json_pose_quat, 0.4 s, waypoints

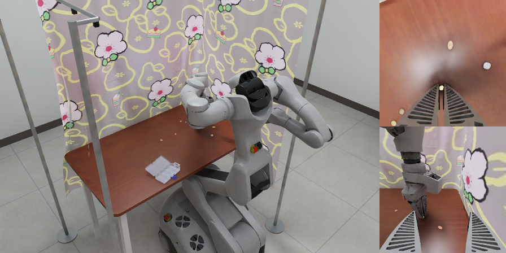R 347 -265 157, 92 -2 -39, -2 -100 0, 118. L 481 -171 14, 0 0 -100, -93 36 0, 8. Camera -840 1021 1233, 63 -53 -56, -65 -76 0
{"right": {"position": [0.347, -0.265, 0.157], "rotation": [0.006, 0.834, -0.005, 0.552], "gripper": 0.118}, "left": {"position": [0.481, -0.171, 0.014], "rotation": [0.001, 0.565, -0.825, 0.001], "gripper": 0.008}}

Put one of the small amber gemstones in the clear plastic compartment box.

{"left": {"position": [0.481, -0.171, 0.020], "rotation": [0.000, 0.564, -0.826, 0.000], "gripper": 0.007}}
